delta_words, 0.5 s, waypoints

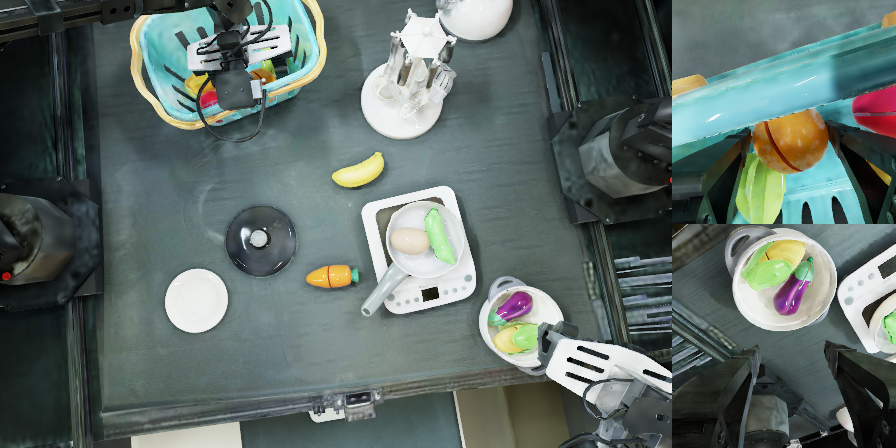R 291 559 -68, -4 97 24, -93 -12 34, 50. L -124 678 324, 12 98 -18, -98 9 -15, 58. Camera 712, 0 99 14, 100 0 0

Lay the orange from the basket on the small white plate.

R right 1 down 60 away 21 tipaway 0 open 1 L left 2 up 97 away 11 tipaway 2 tipright 1 close 40
